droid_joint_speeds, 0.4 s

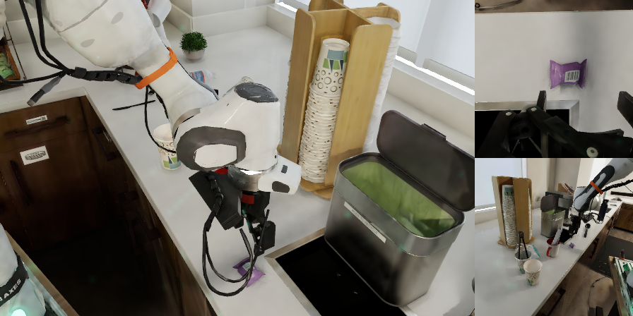R joints -14 7 -17 -141 3 149 -16, 407 -251 104, -1 -1 -100, 32 95 -1, 78. Camera -33 -613 749, 59 53 -61, 68 -73 1

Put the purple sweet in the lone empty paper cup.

[-0.01, 0.04, 0.00, 0.03, 0.03, -0.02, -0.02, 0.07]
